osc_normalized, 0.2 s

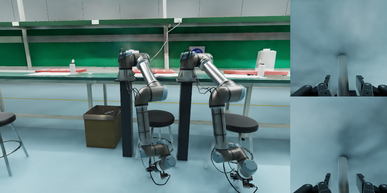R -323 -632 58, 59 -11 -80, 16 99 -2, 52. L -280 22 58, 56 50 -67, -56 82 14, 53. Camera -1438 -62 949, 97 10 -24, 11 -99 0

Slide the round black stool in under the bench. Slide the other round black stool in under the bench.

[0.011, -0.003, -0.008, 0.000, 0.000, 0.000, -0.18, 0.009, 0.005, -0.008, 0.000, 0.000, 0.000, -0.19]
